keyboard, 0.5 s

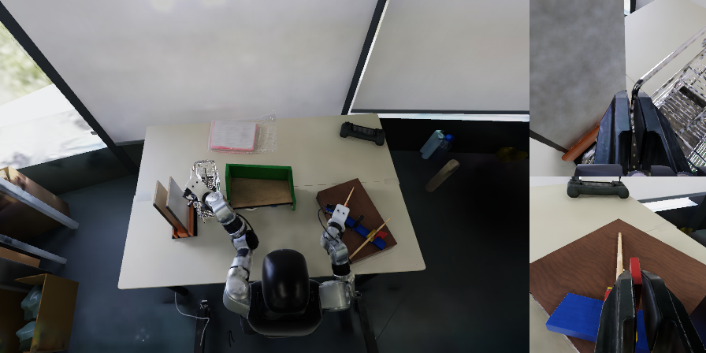R 295 1055 440, 52 30 80, 85 -12 -51, 6. L -292 971 478, -71 50 49, 58 4 81, 4. Camera 1175, -2 87 49, 100 2 0

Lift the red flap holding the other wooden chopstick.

R> a10 r3 w6 k10 q3 l16 x6 L> d1 x4
